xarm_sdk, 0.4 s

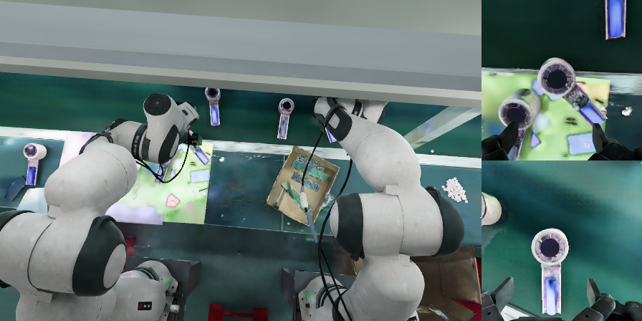R 657 -311 101, 19 8 -98, 40 -92 0, 89. L 483 241 111, 0 0 -100, 3 -100 0, 89. Camera 170 4 1181, 25 2 -97, 8 -100 0
right.set_servo_cartesian([657.3, -311.0, 101.0, 179.8, -11.9, 23.7])
right.set_gripper_position(850)
left.set_servo_cartesian([483.0, 241.5, 111.4, 179.8, -0.2, 1.5])
left.set_gripper_position(849)

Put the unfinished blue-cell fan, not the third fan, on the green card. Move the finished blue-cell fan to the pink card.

right.set_servo_cartesian([658.1, -310.2, 97.3, 179.8, -11.9, 23.8])
left.set_servo_cartesian([483.0, 241.5, 111.4, 179.9, -0.2, 1.5])
